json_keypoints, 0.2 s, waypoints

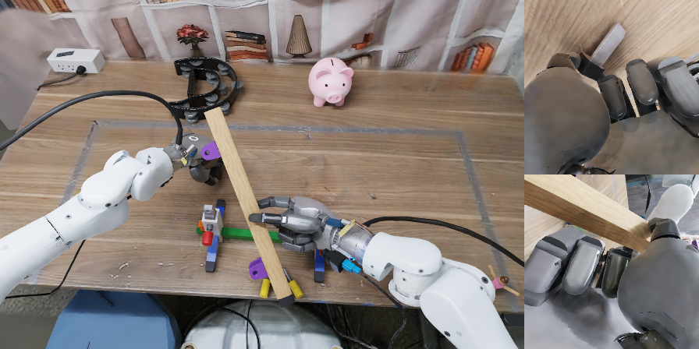R 397 23 189, -14 99 3, -64 -12 76, 26, tips -37 -147 233, -36 -183 234, -9 -140 134, 11 -142 126, 27 -153 114. L 590 129 25, -1 -12 -99, 100 -10 0, 26, tips -39 151 227, -39 186 228, -13 148 138, 9 151 137, 24 157 119. Camera 111 -3 786, 53 2 -85, 3 -100 0
{"right": {"points": [414.1, -95.8, 185.0, 412.1, 25.6, 171.3, 382.5, 20.3, 206.7], "thumb": [-37.1, -146.9, 233.2], "index": [-36.3, -183.1, 233.7], "middle": [-8.6, -139.9, 134.0], "ring": [11.1, -142.1, 126.2], "little": [27.2, -152.6, 113.9]}, "left": {"points": [591.2, 143.6, 143.9, 612.6, 126.4, 24.8, 566.7, 131.0, 24.9], "thumb": [-39.2, 151.0, 226.8], "index": [-39.2, 186.0, 227.6], "middle": [-13.0, 148.4, 138.3], "ring": [9.0, 150.8, 137.3], "little": [24.0, 157.3, 119.4]}}

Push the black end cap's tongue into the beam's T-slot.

{"right": {"points": [414.4, -96.0, 185.1, 403.9, 23.9, 181.5, 391.1, 21.6, 196.7], "thumb": [-37.3, -146.6, 233.3], "little": [27.1, -152.8, 113.8]}, "left": {"points": [594.4, 142.7, 178.0, 604.5, 126.2, 59.2, 584.6, 128.2, 58.9]}}
